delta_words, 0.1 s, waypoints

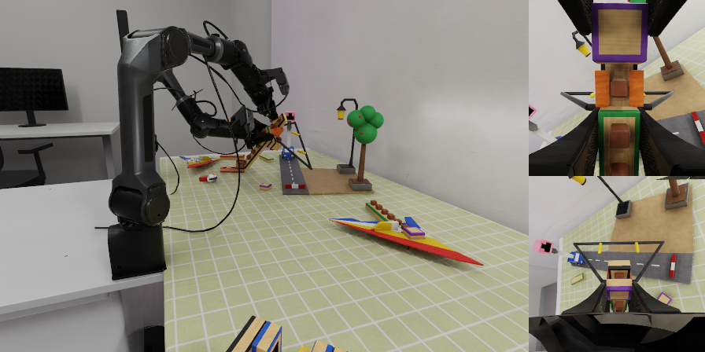R 27 67 925, 47 66 58, 17 58 -80, 30. L 15 139 973, 94 14 30, 17 57 -80, 31. Camera 319, 0 28 96, 100 -1 0

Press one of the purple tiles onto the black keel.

R down 1 away 1 tipnear 1 close 30 L up 3 cw 1 close 31
